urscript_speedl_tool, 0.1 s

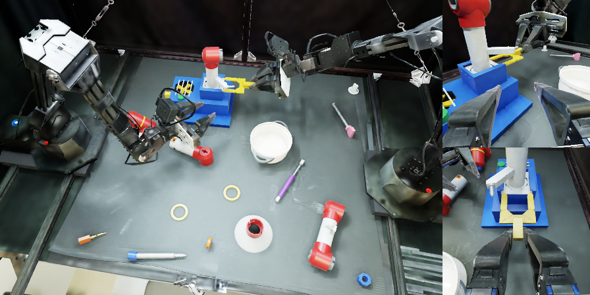R 83 668 649, -86 49 11, 12 -2 99, 13. L -54 679 559, 76 2 64, 65 -3 -76, 48. Camera 777, -1 84 54, 100 2 0

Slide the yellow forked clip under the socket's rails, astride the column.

speedl(in_tool([0.016, -0.002, 0.021, 0.00, 0.00, 0.00]), a=5) # right
rq_move(255) # right
speedl(in_tool([0.000, 0.000, 0.000, 0.00, 0.00, 0.00]), a=5) # left
rq_move(60) # left
